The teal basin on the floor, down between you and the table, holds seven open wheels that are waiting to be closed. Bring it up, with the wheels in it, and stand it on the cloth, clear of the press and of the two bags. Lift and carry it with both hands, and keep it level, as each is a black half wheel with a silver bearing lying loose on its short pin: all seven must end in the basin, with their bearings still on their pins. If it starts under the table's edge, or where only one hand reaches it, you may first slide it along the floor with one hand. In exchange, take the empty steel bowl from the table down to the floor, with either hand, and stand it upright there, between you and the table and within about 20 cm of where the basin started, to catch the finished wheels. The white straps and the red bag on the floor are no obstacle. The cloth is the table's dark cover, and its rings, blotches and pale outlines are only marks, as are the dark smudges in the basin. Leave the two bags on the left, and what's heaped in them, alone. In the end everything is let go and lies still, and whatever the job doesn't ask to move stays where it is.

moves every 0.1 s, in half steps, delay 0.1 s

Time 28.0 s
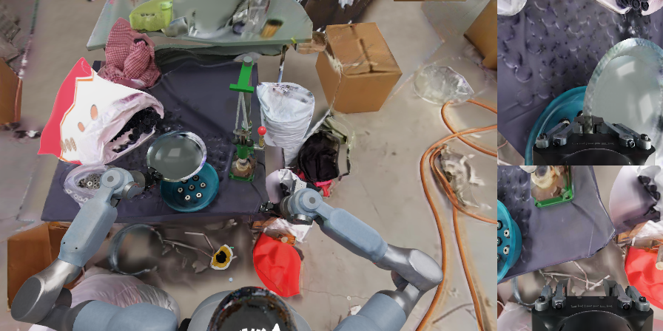C562 R519767341463591521589541478049e621710275 L416762375518585549544448573012e370705255

L499506350497496504490
L506506335498496502490e540630334
L501502314500492498490e570652300
L479496312502488500490e586618285
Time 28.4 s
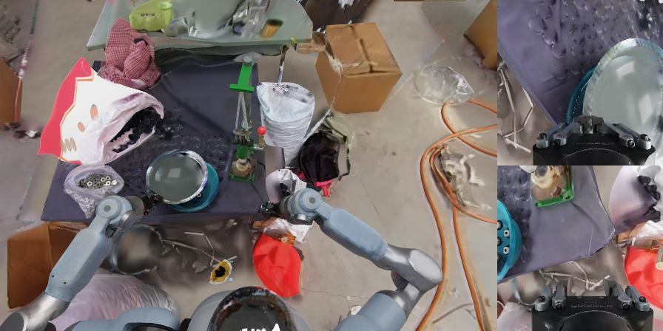C562 R519767341463591521589541478049e621710275 L418764350517586548544449574012e369706232

L479496325502488502490e597566297
L494506347502492500490
L502514359502494500490
L503534363500494500490e626468331
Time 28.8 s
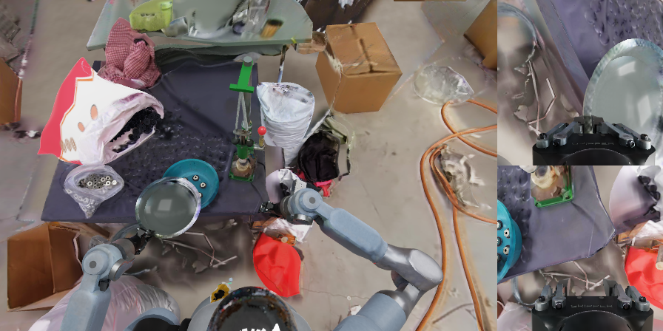C562 R519767341463591521589541478049e621710275 L414765317514585550539449577012e389720194

L504546369e636440343
L507574378
L511594390
L525614421e574446443
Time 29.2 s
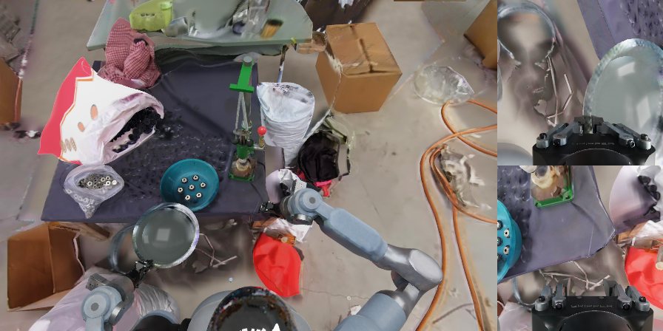C562 R519767341463591521589541478049e621710275 L414776293511585551539449576012e414714166

L525628443e520454473
L528640464497504495490
L527644480497506495490
L531642497499506496490e456536534
